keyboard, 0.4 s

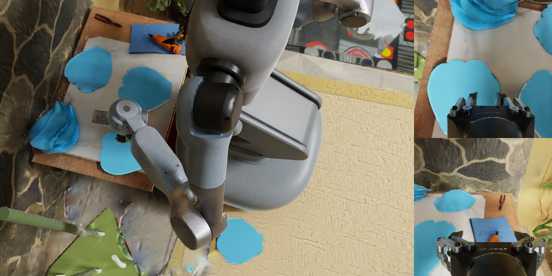R -152 1224 761, -81 57 12, 17 3 98, 103. L -290 1277 390, -22 96 14, 13 -11 99, 41. Camera 1690, 0 96 28, 100 0 0

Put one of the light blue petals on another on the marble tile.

L> d4 f10 w18 k3 q2 l7 x1
